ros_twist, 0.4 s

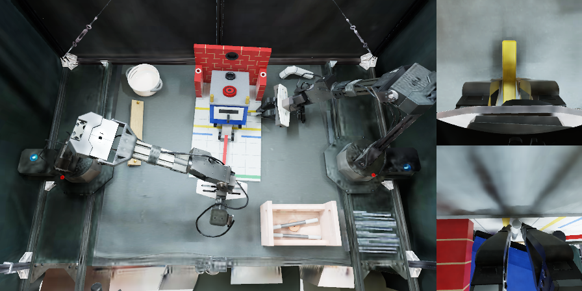R 195 -147 20, 3 66 -75, -100 4 0, 12. L -102 -4 21, -9 2 -100, 9 100 1, 16. Camera -256 16 965, 33 -1 -95, -1 -100 1

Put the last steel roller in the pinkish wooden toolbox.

right_twist: {linear: {x: -0.017, y: -0.146, z: 0.000}, angular: {x: 0.00, y: 0.00, z: 0.00}}
right_gripper: {position: 0.000}
left_twist: {linear: {x: -0.001, y: 0.001, z: -0.002}, angular: {x: 0.00, y: 0.00, z: 0.00}}
left_gripper: {position: 0.000}
